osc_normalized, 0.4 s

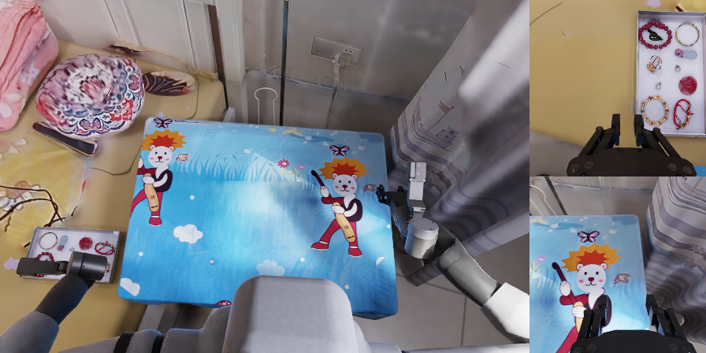R 469 -298 379, 75 0 -67, 0 -100 0, 46. L 191 603 216, -1 54 -84, 100 1 0, 17. Camera 6 32 1410, 42 2 -91, 6 -100 1

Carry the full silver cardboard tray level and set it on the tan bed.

done
